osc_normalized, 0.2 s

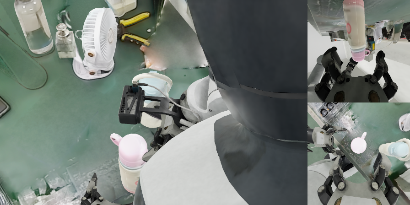R 266 49 241, 25 53 -81, 87 -49 -5, 97. L 229 131 144, 71 -58 -39, 66 75 8, 105. Camera -129 202 1080, 48 -20 -86, -38 -92 0

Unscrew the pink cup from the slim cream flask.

[-0.011, 0.012, -0.003, 0.004, 0.005, 0.000, -0.60, -0.012, 0.002, -0.032, 0.013, 0.031, -0.001, -0.74]
